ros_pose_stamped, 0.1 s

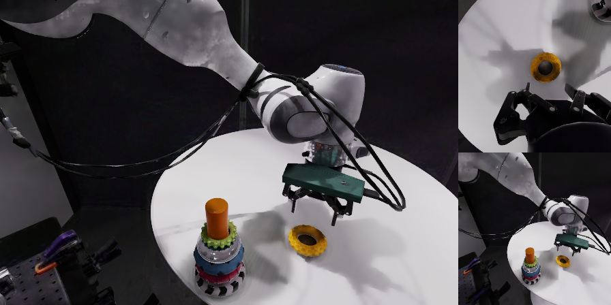R 637 -303 52, 0 0 -100, -31 95 0, 88. Camera 190 -491 481, 60 64 -49, 72 -69 -2
pose: {position: {x: 0.6368, y: -0.3032, z: 0.0522}, orientation: {x: 0.154, y: -0.988, z: 0.000, w: 0.000}}
gripper: {position: 0.0884}

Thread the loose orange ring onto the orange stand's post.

pose: {position: {x: 0.6361, y: -0.3039, z: 0.0439}, orientation: {x: 0.155, y: -0.988, z: 0.000, w: 0.000}}
